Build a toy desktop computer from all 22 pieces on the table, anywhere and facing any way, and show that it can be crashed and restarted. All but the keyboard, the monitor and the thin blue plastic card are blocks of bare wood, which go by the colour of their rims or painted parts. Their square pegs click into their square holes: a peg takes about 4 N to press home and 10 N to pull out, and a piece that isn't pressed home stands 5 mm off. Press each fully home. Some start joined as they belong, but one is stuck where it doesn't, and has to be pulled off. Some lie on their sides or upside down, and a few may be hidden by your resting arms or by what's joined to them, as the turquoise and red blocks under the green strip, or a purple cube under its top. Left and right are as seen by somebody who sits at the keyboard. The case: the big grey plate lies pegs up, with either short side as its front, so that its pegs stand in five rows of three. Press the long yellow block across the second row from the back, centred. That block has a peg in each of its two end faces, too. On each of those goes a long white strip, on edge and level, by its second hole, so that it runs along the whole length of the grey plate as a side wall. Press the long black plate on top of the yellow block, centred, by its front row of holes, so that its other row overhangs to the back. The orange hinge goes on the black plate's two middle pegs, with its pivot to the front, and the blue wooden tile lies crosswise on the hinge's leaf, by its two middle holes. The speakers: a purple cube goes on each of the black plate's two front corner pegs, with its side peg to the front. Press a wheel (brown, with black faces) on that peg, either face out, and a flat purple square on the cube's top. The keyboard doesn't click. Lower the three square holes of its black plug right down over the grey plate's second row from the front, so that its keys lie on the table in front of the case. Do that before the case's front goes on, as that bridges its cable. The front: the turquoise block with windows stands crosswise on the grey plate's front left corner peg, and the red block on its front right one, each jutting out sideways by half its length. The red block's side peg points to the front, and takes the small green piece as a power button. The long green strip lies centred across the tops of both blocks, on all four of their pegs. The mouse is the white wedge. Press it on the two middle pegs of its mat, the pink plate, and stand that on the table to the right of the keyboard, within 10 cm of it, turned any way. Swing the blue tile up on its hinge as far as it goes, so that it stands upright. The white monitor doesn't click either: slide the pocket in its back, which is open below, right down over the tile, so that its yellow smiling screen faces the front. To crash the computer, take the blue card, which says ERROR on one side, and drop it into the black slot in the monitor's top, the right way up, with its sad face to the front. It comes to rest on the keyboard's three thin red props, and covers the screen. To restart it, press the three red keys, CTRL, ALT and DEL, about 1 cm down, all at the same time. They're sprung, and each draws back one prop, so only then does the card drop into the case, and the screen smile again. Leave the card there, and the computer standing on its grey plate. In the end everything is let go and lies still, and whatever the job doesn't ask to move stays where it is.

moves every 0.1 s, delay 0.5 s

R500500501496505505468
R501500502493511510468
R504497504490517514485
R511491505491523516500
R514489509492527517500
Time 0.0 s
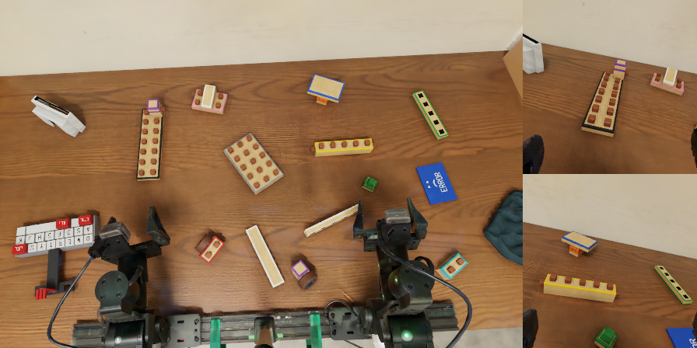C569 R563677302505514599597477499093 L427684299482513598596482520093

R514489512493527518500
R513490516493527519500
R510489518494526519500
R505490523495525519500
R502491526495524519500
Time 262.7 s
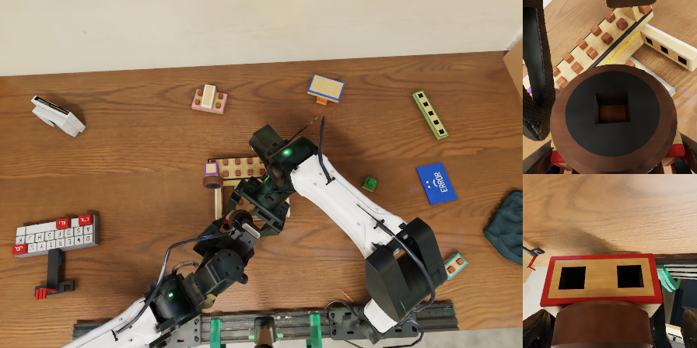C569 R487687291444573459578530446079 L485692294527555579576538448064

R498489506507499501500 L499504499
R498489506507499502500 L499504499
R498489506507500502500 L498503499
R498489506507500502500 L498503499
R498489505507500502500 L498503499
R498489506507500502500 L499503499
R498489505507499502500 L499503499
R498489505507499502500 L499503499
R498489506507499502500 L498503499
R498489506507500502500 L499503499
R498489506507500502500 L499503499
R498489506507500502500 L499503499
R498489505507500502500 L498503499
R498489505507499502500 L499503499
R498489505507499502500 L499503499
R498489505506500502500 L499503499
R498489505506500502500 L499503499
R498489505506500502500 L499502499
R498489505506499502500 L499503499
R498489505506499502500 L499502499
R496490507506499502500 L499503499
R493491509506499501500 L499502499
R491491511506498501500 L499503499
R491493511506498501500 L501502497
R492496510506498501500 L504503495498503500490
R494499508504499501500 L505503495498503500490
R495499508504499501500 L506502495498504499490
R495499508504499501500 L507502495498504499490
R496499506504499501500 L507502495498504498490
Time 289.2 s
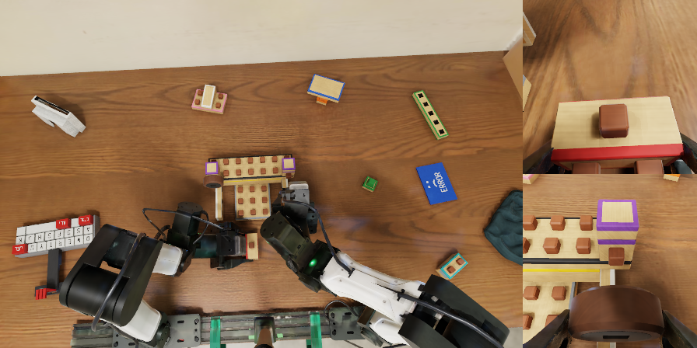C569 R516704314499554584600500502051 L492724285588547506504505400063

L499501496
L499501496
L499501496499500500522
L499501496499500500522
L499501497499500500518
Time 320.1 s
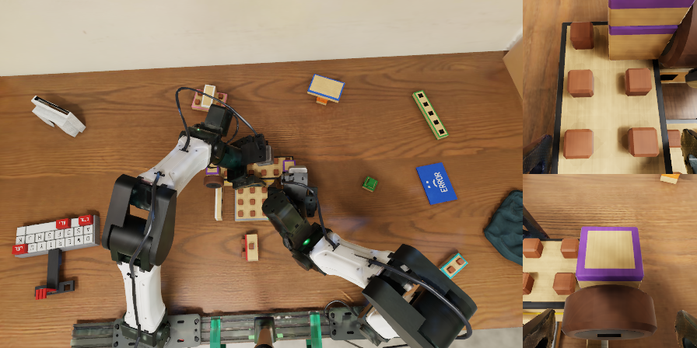C569 R517708324503554584600498498072 L501714333569572499501497400080

R516475525502501499500 L492470498500486506500
R516480530503499500500 L490470493499486507500
R516485533502498500500 L487469492500485507500
R514498534500496499483 L482469489501485507500
R512507534498495498483 L478473486500485507500
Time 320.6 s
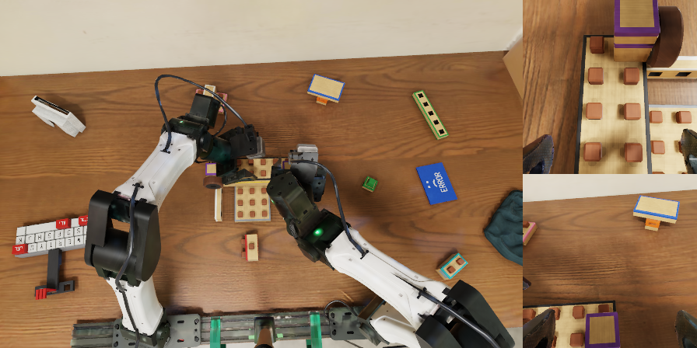C569 R520685330506548587600503492072 L495700334567574505507500400081

R511512534497495498491 L474478482498485508500
R502508524497494499500 L479489486498489506500
R502509524498494500500 L475492486498488506500
R505510528499494500500 L470494482498488507500
R511516534499496500500 L465490478498486508500
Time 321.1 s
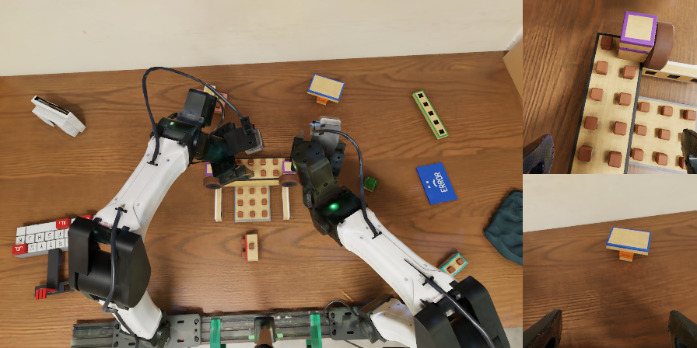C569 R531678343513544589599503485060 L491689331559580514524500403081

R504514524498495499500 L471490486500489506500
R502514525499495500500 L467493486500488506500
R504512530501495501500 L463498482498487507500
R510516536501496501500 L458498478497485508500
R509523534499496500500 L458496480499484508500
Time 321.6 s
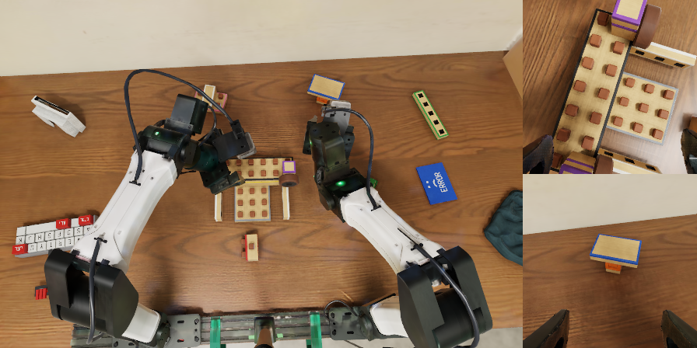C569 R539683355515545588599501483055 L484683324550585518536498407081

R505526533499496500500 L458499480499484508500
R503527533500496500500 L458502479498484509500
R501531531500496501500 L461507480497484509500
R499535529500496501500 L464511482496484509500
R496537527500497501500 L465514482495484510500
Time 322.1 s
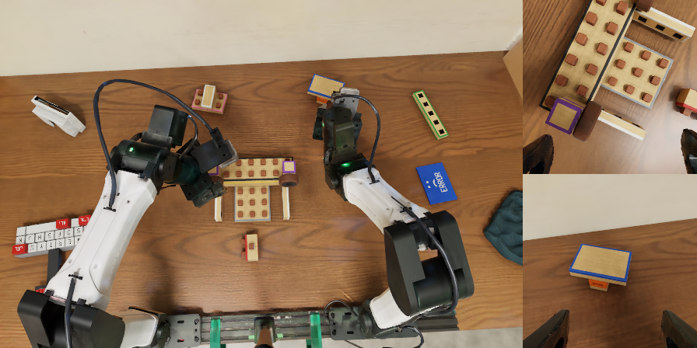C569 R547689367517544588598500481055 L473679317540589522549500413081

R490540524500497500500 L468515484495484510500
R486539521501498500500 L472514486495485510500
R484536517 L476513488496485509500
R486529513 L479511490497487508500
R483523510 L482509492497488507500
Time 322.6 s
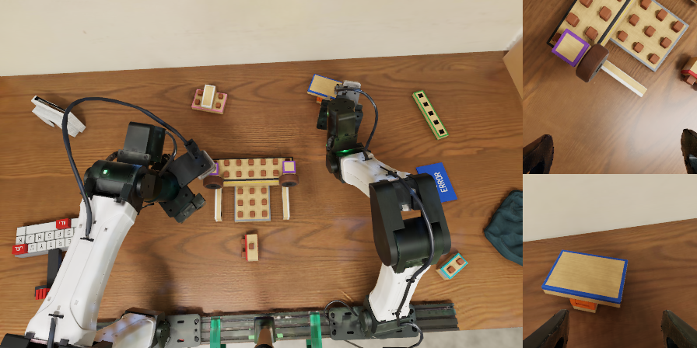C569 R551701379518542589598500480055 L461679309527593525563502423081

R480518508 L486507493498490506500
R479517506 L488506494498491506500
R480517505500498501500 L490506494499492505500
R482515505 L491505494499493505500
R483513504 L492505494499494504500
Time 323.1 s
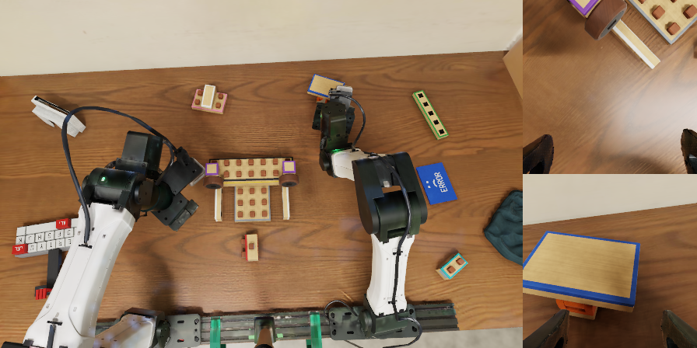C569 R551715386520541589598500478055 L454683305515596522574504433081

R484513503 L493505494499495504500
R484512503 L494505494499495504500
R483513503 L494505494499495504500
R484511503 L494505494499496504500
R485509502 L494505495499497503500
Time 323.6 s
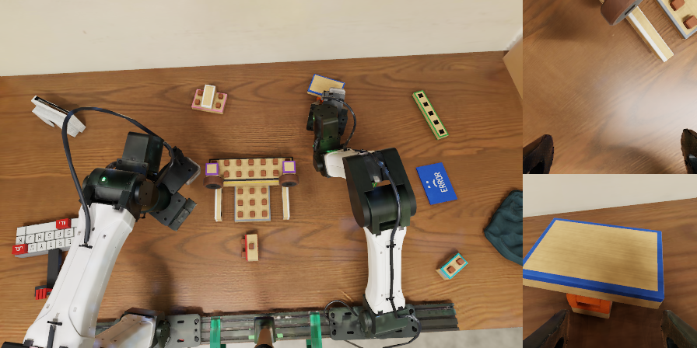C569 R548720388520541589598499478055 L451683305508597522580507440081

R487506502 L495505495499498503500
R487506502 L496505495
R487506502 L496505495
R487506502 L496505495
R487506502 L495505495
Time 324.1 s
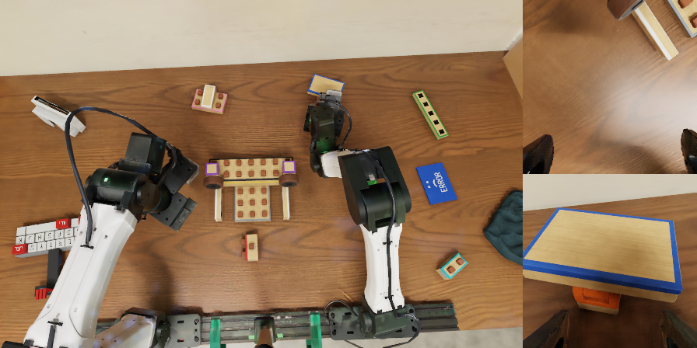C569 R546722388521541589598499478055 L451683304505598522582508444081

R487506502 L495505495
R489506500 L496504496
R491505501 L497503496
R492505501 L497503496
R491505500 L497503496
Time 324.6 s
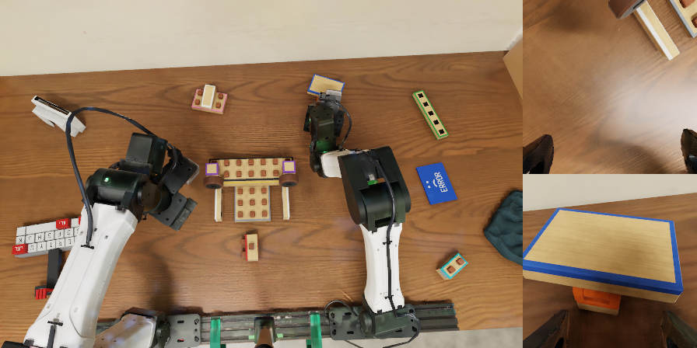C569 R546722389521540589597499478055 L450684304504598521583509444081

R491504501 L497503496
R492504501 L497503496
R492504501 L498503497
R492504501 L498501498
R492504500
R491504500
R492504500
R493504500
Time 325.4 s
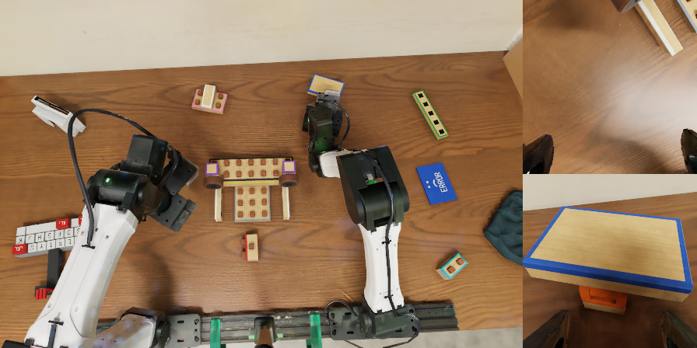C569 R545723389520540589598499478055 L450685303503598520583509445081

R493504500
R494504500
R494503501
R495502501
R495502501
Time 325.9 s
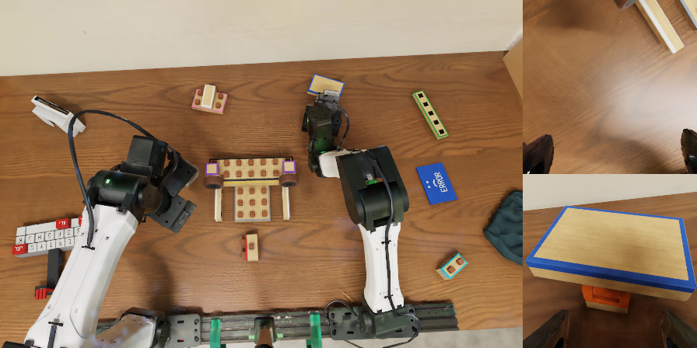C569 R545723389520540589598500478055 L449685303502598520583509445081

R495502501
R495502501
R498505504500499500491
R500508506500500500491
R502509507500500500495
R502507507
R502503508
R501500509
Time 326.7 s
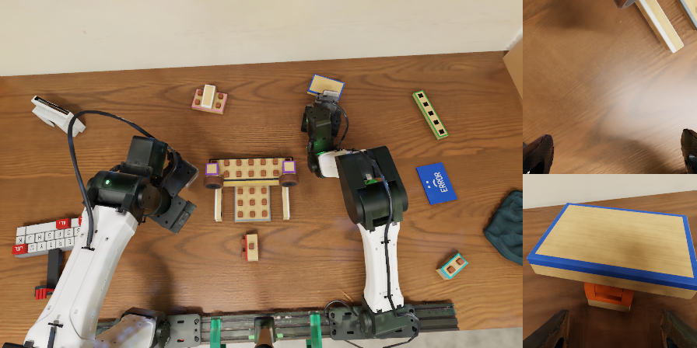C569 R544723389520541589598500479053 L449685303502598520583509445081

R501501507499498500500
R501504506
R502505506498498500500
R503506504
R503505502
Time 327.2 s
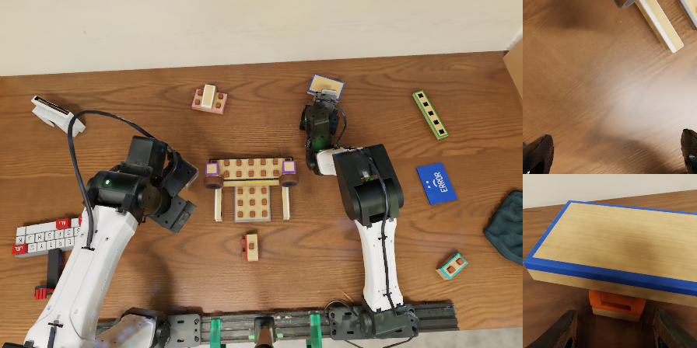C569 R544725392520540590598500479046 L449685303502598520583509445081

R503504501
R503504501
R503504501
R503504501
R503504500
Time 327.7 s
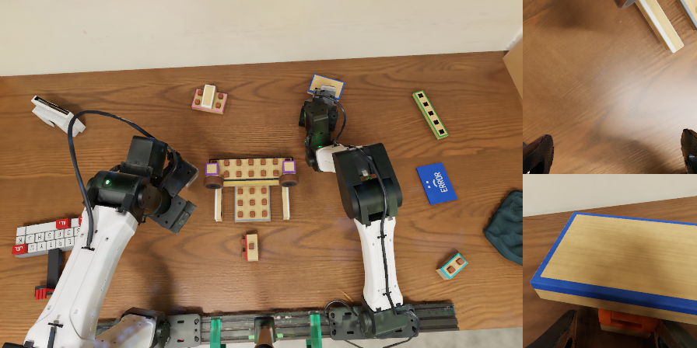C569 R543725394519539590598501479046 L449685303502598520583509445081

R502503500
hold
hold
hold
R500501499499500499460
R500501500499500499460
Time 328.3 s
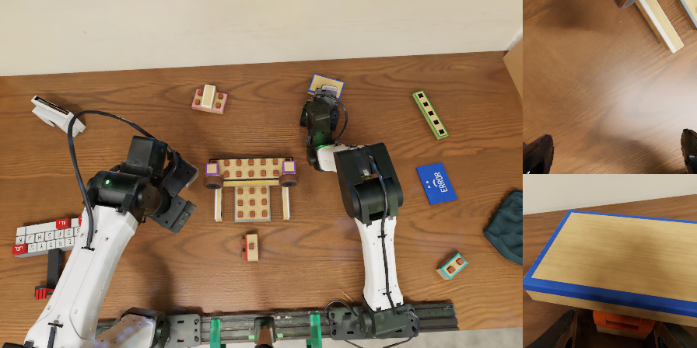C569 R544725395518540590598501480046 L449685303502598520583509445081

R499500500500500499468
R499500499500500500468
R499500499500500500468
hold
hold
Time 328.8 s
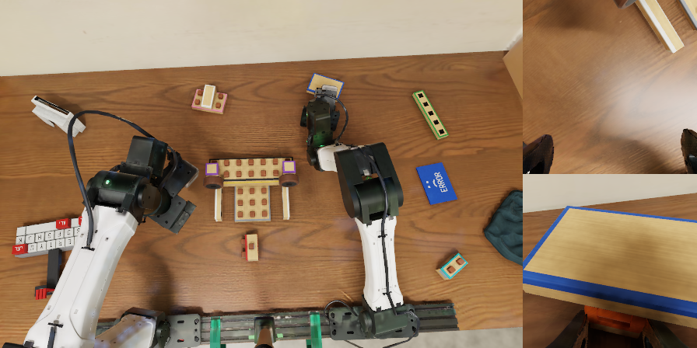C569 R544726395518541590598501480032 L449685303502598520583509445081

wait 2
R499484502502500500490
R499467504504500500490
R499450506506500501490
R498434508509501501490
R498414504510501502490
R499422504510501502490
R500413499511502502490
R502421479508503501490
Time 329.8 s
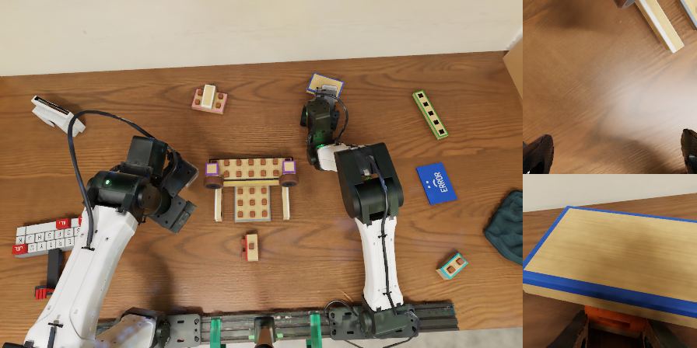C569 R544725394518542589598500480032 L449685303502598520583509445081

R505423461506504501490
R508436454507505501490
R505451454507504502490
R503470454505504502490
R502480465504503502490
